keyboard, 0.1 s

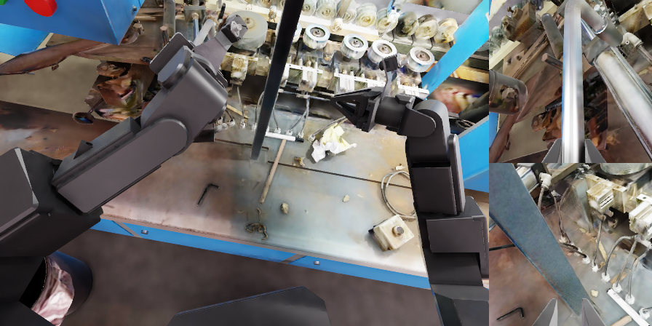R 246 433 379, -73 41 54, 67 30 68, 15. L -69 343 364, -19 51 84, 71 66 -24, 14. Camera 766, 8 89 44, 100 -9 0

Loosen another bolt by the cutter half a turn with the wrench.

R> a2 s8 i2 l2 z5 L> a1 r1 s15 e2 x14
